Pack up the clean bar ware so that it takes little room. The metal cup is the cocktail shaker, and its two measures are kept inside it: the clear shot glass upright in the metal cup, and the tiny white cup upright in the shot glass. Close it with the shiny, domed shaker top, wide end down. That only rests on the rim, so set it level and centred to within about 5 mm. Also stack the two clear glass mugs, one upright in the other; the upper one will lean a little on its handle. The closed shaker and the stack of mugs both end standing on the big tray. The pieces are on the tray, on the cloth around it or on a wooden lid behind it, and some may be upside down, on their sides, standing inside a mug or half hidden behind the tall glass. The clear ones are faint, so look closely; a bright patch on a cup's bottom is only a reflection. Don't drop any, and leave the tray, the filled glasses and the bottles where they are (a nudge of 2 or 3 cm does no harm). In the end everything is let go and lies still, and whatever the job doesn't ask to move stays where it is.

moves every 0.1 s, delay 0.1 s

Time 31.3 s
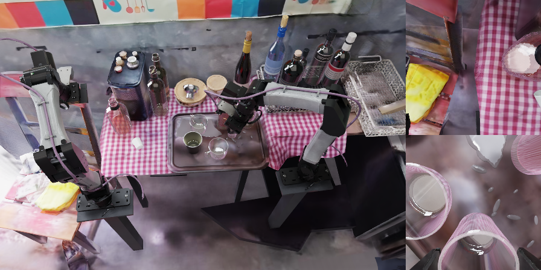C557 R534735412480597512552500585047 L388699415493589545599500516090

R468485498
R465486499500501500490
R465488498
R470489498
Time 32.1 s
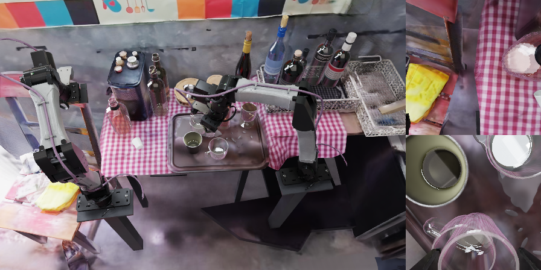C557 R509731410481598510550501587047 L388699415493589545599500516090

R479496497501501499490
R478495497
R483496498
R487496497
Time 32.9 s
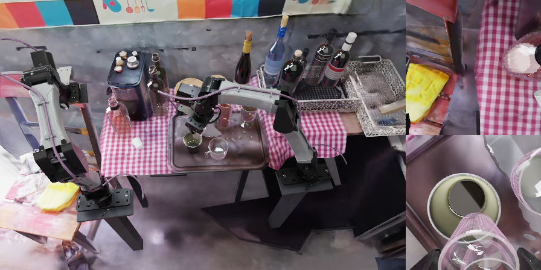C557 R498732408482598509549500587047 L388699415493589545599500516090

R490496498
R491497498
R494497498
R497496499
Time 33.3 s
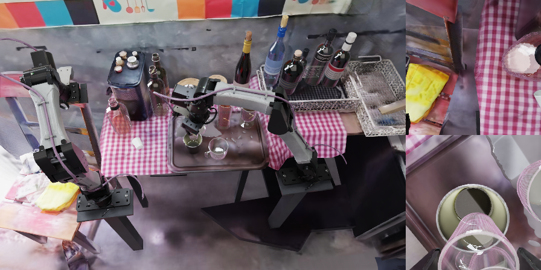C557 R494732407483598509548500588047 L388699415493589545599500516090

R498496500
R499495501
R499495501
R498495501
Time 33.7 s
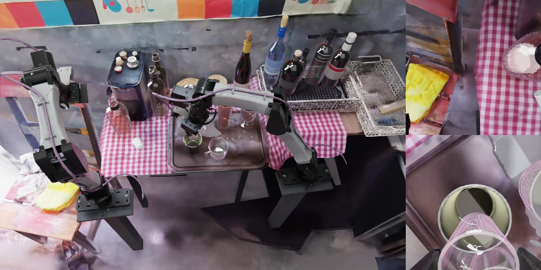C557 R494733407484598509548500588047 L388699415493589545599500516090

R498495501
R498496500
hold
hold
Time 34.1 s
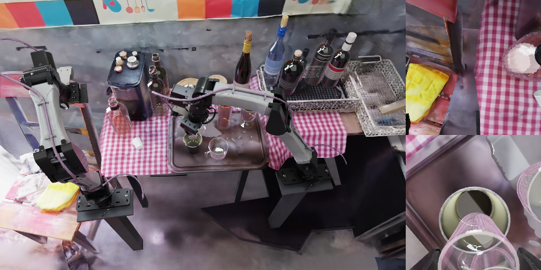C557 R494731407483598510549500587047 L388699415493589545599500516090

hold
hold
hold
R493506501501500503490
R487513502502500506490
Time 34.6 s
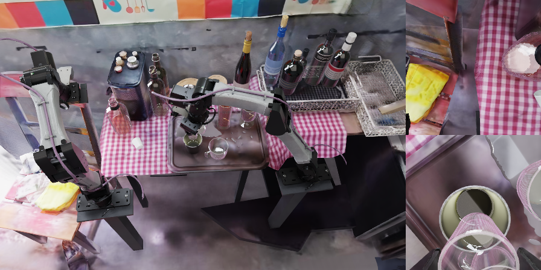C557 R494731407483598510549499587047 L388699415493589545599500516090

R488521502502500506490
R492524501502500504490
R495518500502500505490
R495513501502500505490
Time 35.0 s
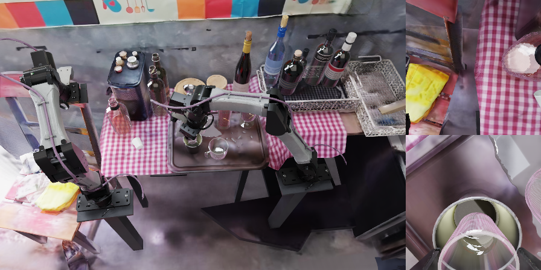C557 R493741407484598511550498587047 L388699415493589545599500516090

R496505501501500505490
R496500501501500506490
R497501501501500506490
R501504500501500504490
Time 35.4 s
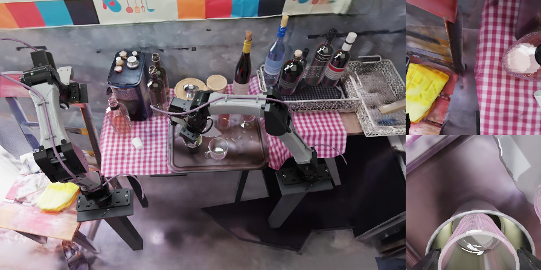C557 R492747407484598511550498587047 L388699415493589545599500516090

R500497500501500504490
R499493500501500505490
R499493500501500504490
R502496499501500503490
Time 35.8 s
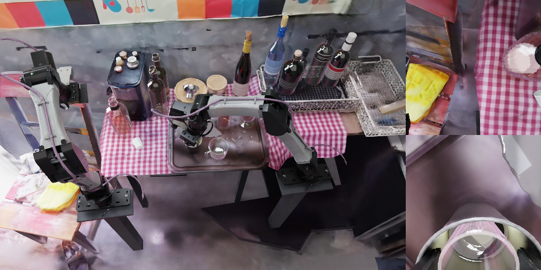C557 R492751407484598511550498587047 L388699415493589545599500516090

R503496499
R503498499500500502490
R503496499
R502494499
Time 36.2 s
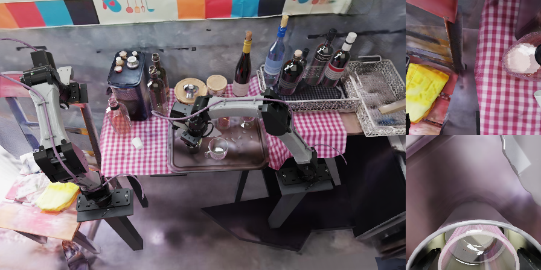C557 R493753407485598511550497587047 L388699415493589545599500516090

R502494499
R502494499
R502494499
R502494499
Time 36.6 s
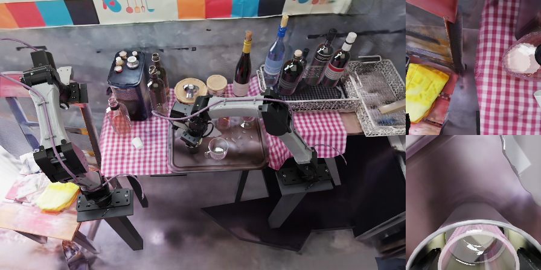C557 R493753407485598512550498587047 L388699415493589545599500516090

R502494499
R501494499
R500495499
R500496499
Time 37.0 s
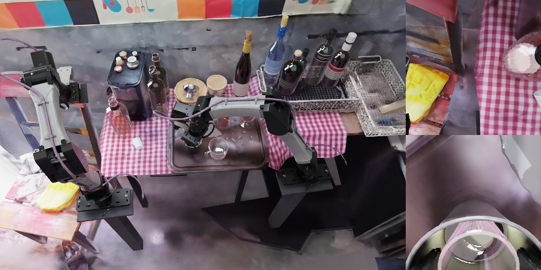C557 R494752407484598512550498587047 L388699415493589545599500516090

R500497499
R500498499
hold
hold
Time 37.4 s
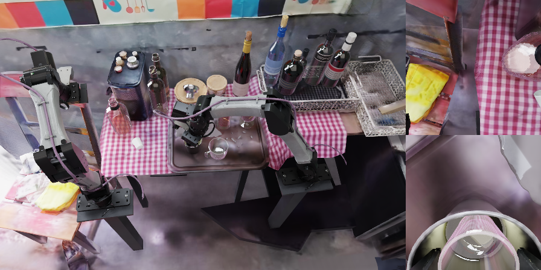C557 R494751407483598512550498587047 L388699415493589545599500516090

hold
R500500500500499500514 L511510499499498500471
R500500500500499500505 L522520498499495499471
L525524497499494499485
R501503500 L524524497500491500500
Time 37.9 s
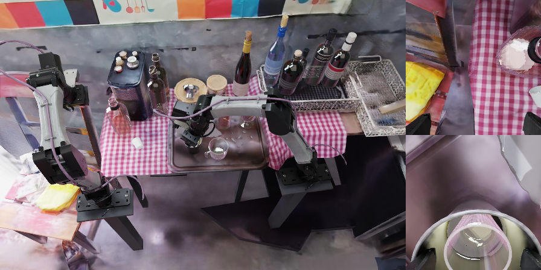C557 R493750407482598512550499587054 L394704415495590543599499514061

R501504500 L521524500502488500500
R501504501 L523527501502487500500
R501497501 L522529500502486500500
R501490500 L521528501503485500500
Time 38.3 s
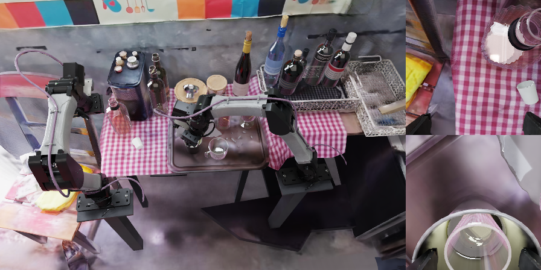C557 R493750407482598512550499587052 L404713413494591540598498519061

R500484500 L521529501503485500500
R506478501 L521529500504485500500
R514476502501500502500 L521529500504485500500
R523475501 L520529499505486500500
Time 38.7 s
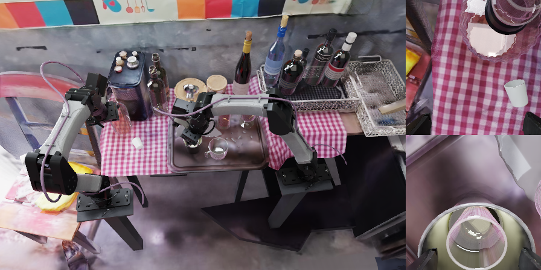C557 R494747407482598512549498587052 L413724412491592538596498526061

R530475501501500503500 L520528499506486500500
R532477503502501503500 L520529498506486500500
R533482503502501503500 L520529498506486500500
R533483503502501504500 L520530497506485499500
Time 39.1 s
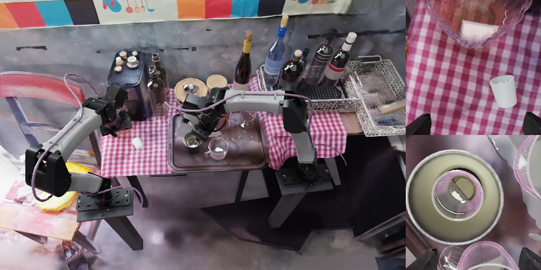C557 R504740406481597512550498587052 L422735410489592538594498533061

R533482504502500505500 L520532495506485500500
R533481504502500506500 L520533494505486500500
R532479504503500506500 L519532493506486500500
R532480503503500506500 L517532492507486499500
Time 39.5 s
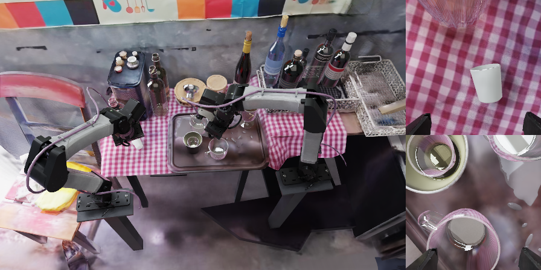C557 R516735407479597514551499586052 L430744407487591539592496539061

R533481502503500506500 L517532490507487499500
R535482503503500506500 L509521495506489500500
R536482503503500506500 L501510501505491501500
R534483502503500505500 L495501504505492501500
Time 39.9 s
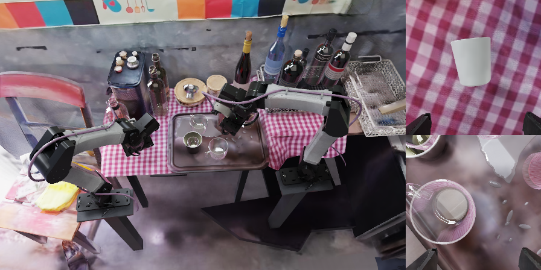C557 R530728407473595517552499586052 L438755403486590541589494545061

R535484501503500505500 L493500503504494502500
R538486500502500504500 L492501501502496503500
R538488499502500504500 L491502500501497504500
R539488498502500504500 L492502499500498504500
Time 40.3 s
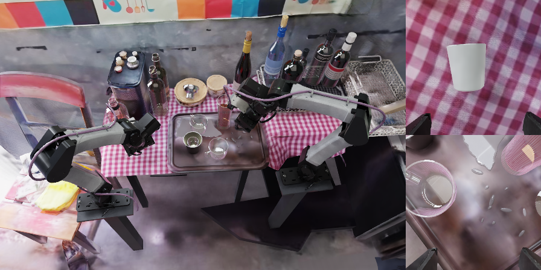C557 R540722408467592521553500585052 L439755404486589543587490549061

R537490496503500504500 L494502498500499503500
R534492496502499503500 L495502498
R524496496 L497501498
R519498497501499501500
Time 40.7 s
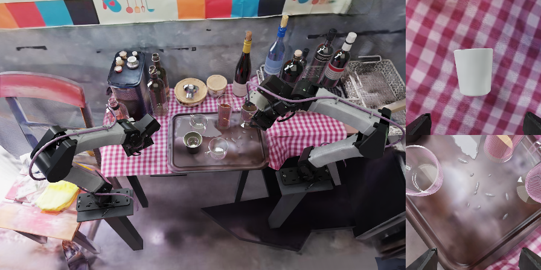C557 R554717408460588526555500584052 L437755404483588544586492550061

R515501496
R516501496501499500500
R513499496501500501500
R511500497
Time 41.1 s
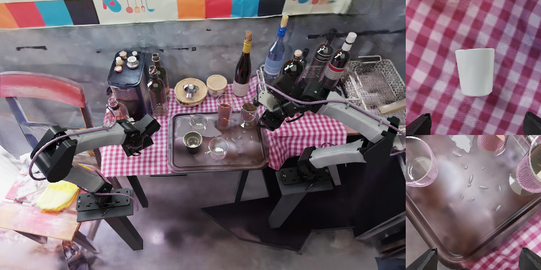C557 R560716407459587528555499584052 L437755404482588544586492551061

R509501498500500500500
R508502499500500500500
R507502498
R507501498500499501500
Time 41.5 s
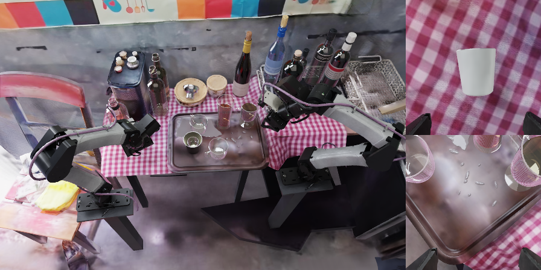C557 R563715406458586529555499583052 L437755404482588544586493551061

R505501499
R502502499
R499502499
R498502499
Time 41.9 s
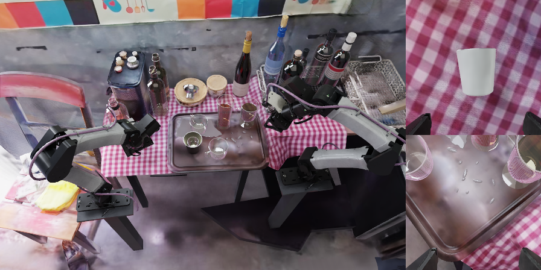C557 R565715406457585530555499583052 L437755404482588543586493551061

R498502500
R498502500
R498502500
hold
hold
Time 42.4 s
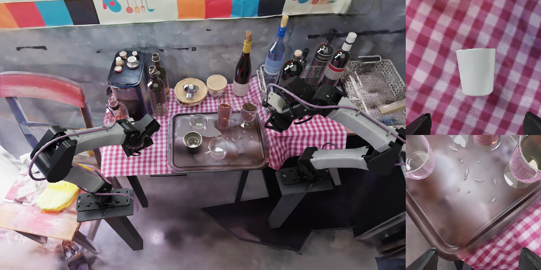C557 R565715406457585529555499584052 L437755404482588544586492551061

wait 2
L501508508
L502516515500498500500
L500523517499498502500
L499526516499498503500
L500518512
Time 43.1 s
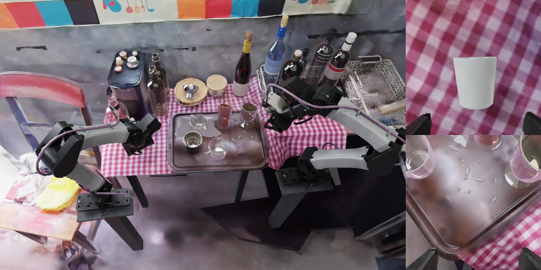C557 R565715405457585529555499584052 L436759407480588542585495552061

L498516510500500502500
L496515508500499502500
L494516507499499503500
L494514504499499503500
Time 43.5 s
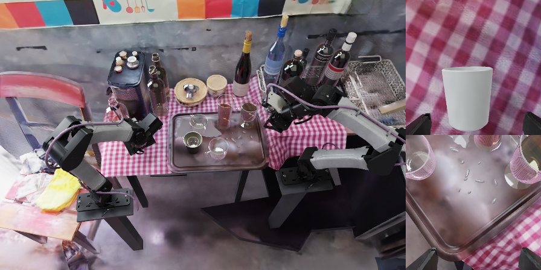C557 R565715406456585529555499584052 L436763409479588541584496553061

L494512503498500503500
L493512502498500503500
L492513502498500504500
L492514501497499504500
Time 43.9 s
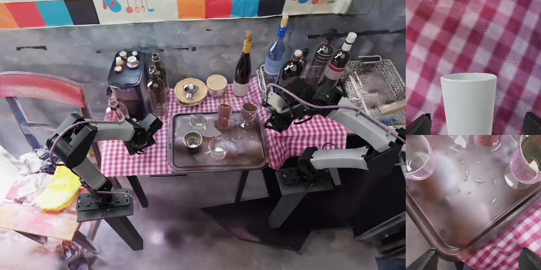C557 R565715406456585529555499584052 L436765410477589541584497554061

L493513500497499504500
L494510500498500503500
L495507501
L496505501
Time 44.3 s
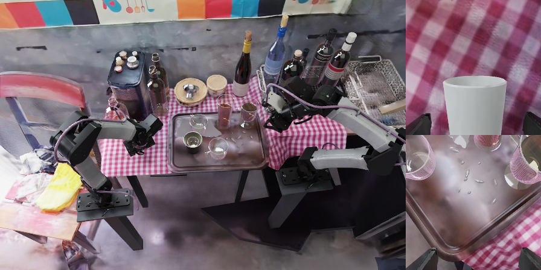C557 R565715406456585529555499584052 L435768411475589538584500554061

L495505500
L495505499
L495506499
L496505499
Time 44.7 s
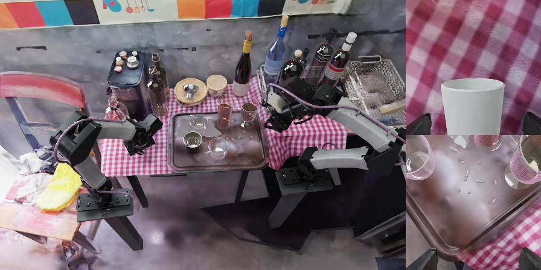C557 R565715406456585529555499584052 L434768411475589539584500554061

L497504500
L498501500
hold
hold
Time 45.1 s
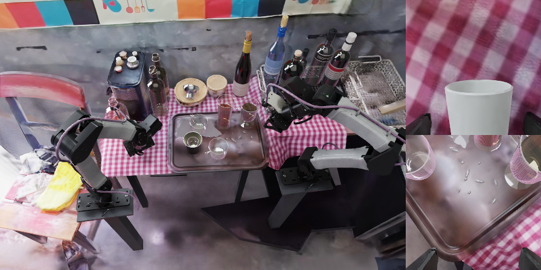C557 R565715406456585529555499584052 L434769411475589538584501554061

hold
hold
hold
L500500500500499500460
L500500500500499500460
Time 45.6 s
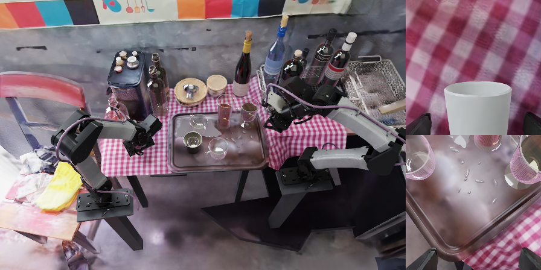C557 R565715406456585529555499584052 L434769411474589538584501554052

L500500500500499500460
L500500500500500500468
L500500500500500500468
L500500500500500500468
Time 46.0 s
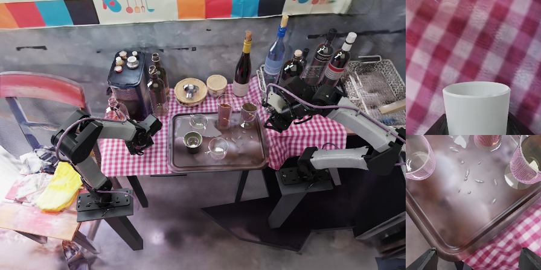C557 R565715406456585529555499584052 L434769411474589538584501554034

L500489500
L501478500
L507469504503504500490
L514461509507508499490
L523466511511514499490
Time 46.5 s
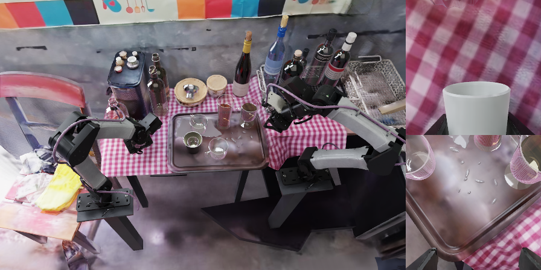C557 R565715406456585529555499584052 L433765411474589538584502554034

L528474511512519500490
L533479512514522501490
L535480513516523500490
L536480512518523500490
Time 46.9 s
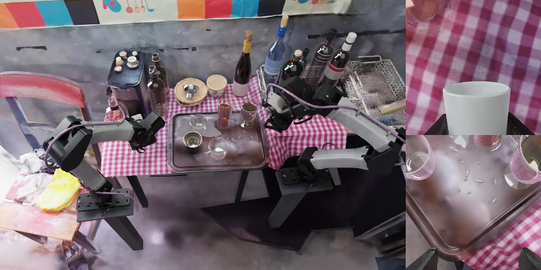C557 R565715406456585529555499584052 L440759413480584550592499538034

L537478512519523499490
L539475512520523499490
L541473511521522498490
L543471509521522498490
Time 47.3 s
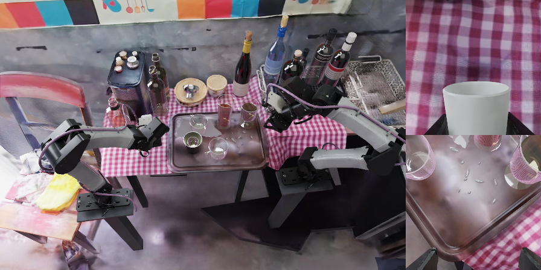C557 R565715406456585529555499584052 L449756414492576564599497516034

L544469508522522497490
L544467506522522497490
L544465505522522496490
L545463504523522496490
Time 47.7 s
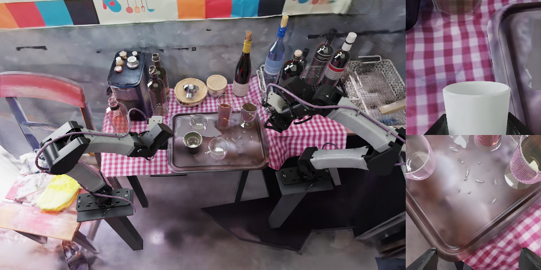C557 R565715406456585529555499584052 L459753414506565576600499493034

L546461503523521496490
L546460501524521496490
L546459500524521496490
R485496499500497500510 L544463498522520496490
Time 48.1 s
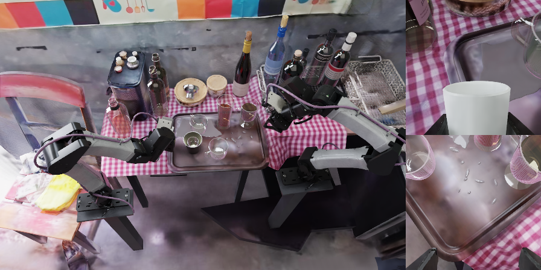C557 R565715406456585529555499584052 L469747414520553582597502475034

R471492499499493499510 L543465497521520497490
R466490499499492500506 L537468496518517496490
R460483500501493502500 L536469494517517495490
R458480498502493504500 L537469492516517495490
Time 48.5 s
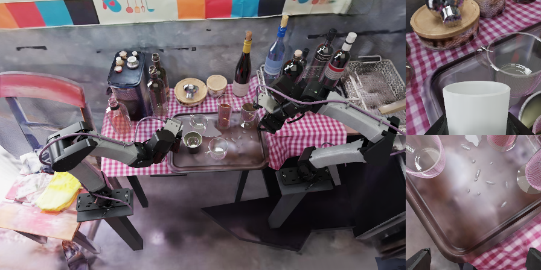C557 R558717405459589522548500587061 L479741414534539586591512459034

R457477497502492504500 L538470491515518495490
R455478498502493504500 L538469489515518495490
R454481497502493503500 L538468487516519494490
R456482495502492503500 L538467486516519494490
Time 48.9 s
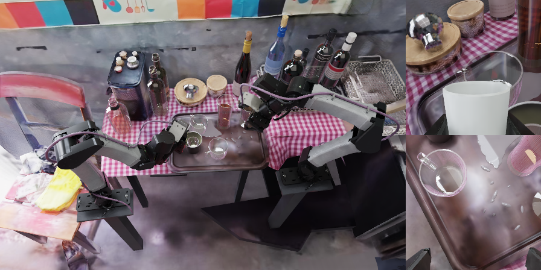C557 R545713403457589518540501592061 L486738413543530585585519450034

R455482494502493503500 L537467485517519494490
R455482494502493503500 L536466484517519493490
R455483493502493503500 L535465483517518493490
R457485493502493503500 L533465482518517493490
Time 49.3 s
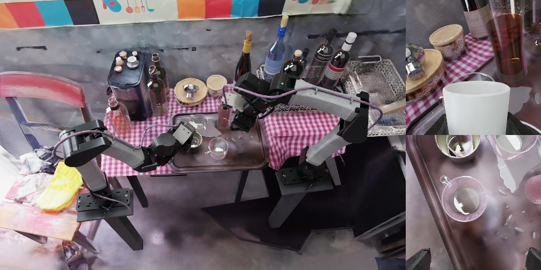C557 R531711401456589514531500595061 L493735411554521582577527442034

R462486493502494503500 L531465482517516492490
R467487493502494503500 L528465483516515492490
R472488494502495503500 L525465484514514492490
R477489495502496502500 L522466485512512491490
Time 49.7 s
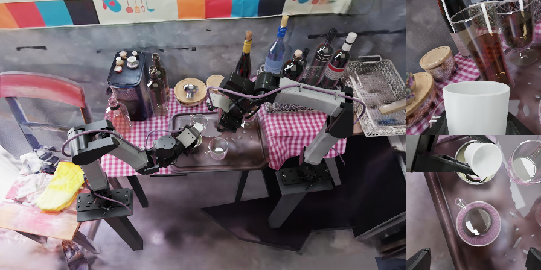C557 R520709399455589511525500597061 L498733408560514578571535439034

R484490497502497502500 L522467485512512491490
R491492498501497502500 L522469485512512491490
R496493499 L521469485512512491490
R497493499 L521468484512512491490
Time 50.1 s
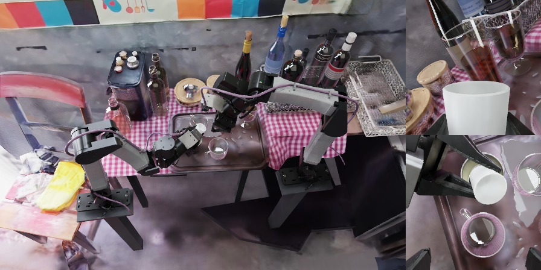C557 R515708398454588511523500597061 L501731406566508575567541437034

R497493499 L520466484512511491490
R497493499 L520467484511511491490
R497493499 L519467485510511490490
R498496499 L517469487509509490490
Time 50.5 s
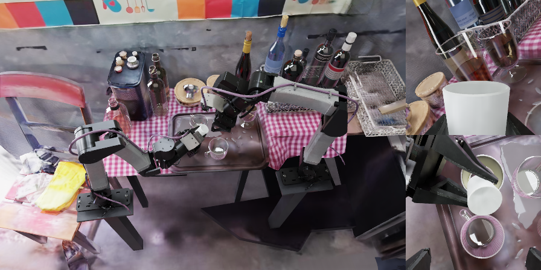C557 R515707398453588511522500597061 L504729405569504572563545437034

L515471488507508490490
R501502499 L513473489506508491490
R501502499 L512473490505507491490
L512474490505507491490
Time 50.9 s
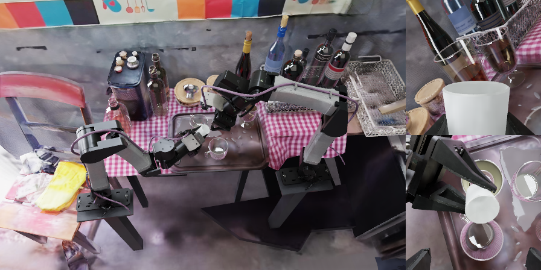C557 R514706398452587511522499598061 L505729404570502571562546437034

L511474491505507491490
L510476492504506491490
L506483494503504494490
L503490496502502496490
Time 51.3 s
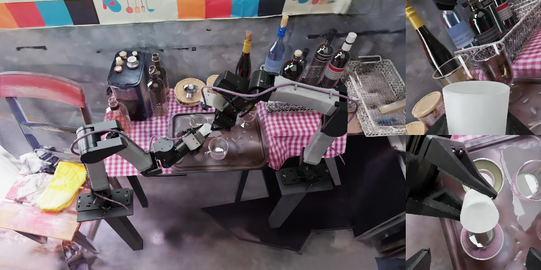C557 R515706398452587511521499598061 L507724403574496568562545436034

L501496498
hold
hold
L499502501
